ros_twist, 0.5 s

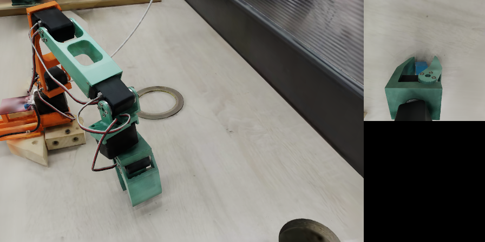R 105 -164 17, 6 -10 -99, 29 -95 12, 29. Camera 94 -456 367, 17 75 -63, 97 -22 0

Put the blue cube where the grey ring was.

twist: {linear: {x: -0.005, y: 0.010, z: 0.043}, angular: {x: 0.06, y: 0.04, z: 0.00}}
gripper: {position: 0.035}
